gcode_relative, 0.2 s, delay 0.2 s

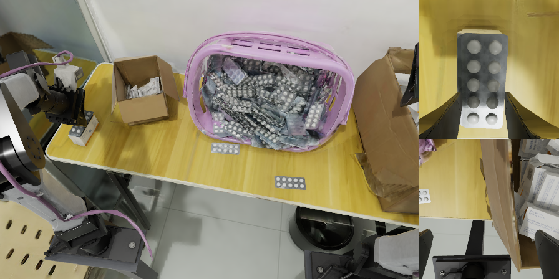R 276 -359 313, 47 -2 -88, -3 -100 1, 87. L 310 460 76, 52 -5 -85, -7 -100 2, 37. Camera -121 17 716, 54 7 -84, 12 -99 0

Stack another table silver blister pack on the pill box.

T2 G91 G1 X0.0 Y0.0 Z0.0 A0.0 B0.0 C0.0 S29.3
